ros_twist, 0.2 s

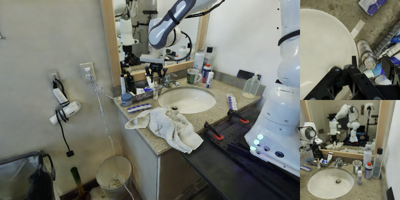R 585 134 132, -3 1 -100, 82 58 -2, 46. Camera -104 622 498, 72 -46 -51, -54 -84 0

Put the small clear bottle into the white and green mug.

twist: {linear: {x: 0.000, y: 0.000, z: 0.003}, angular: {x: 0.00, y: 0.00, z: 0.00}}
gripper: {position: 0.046}
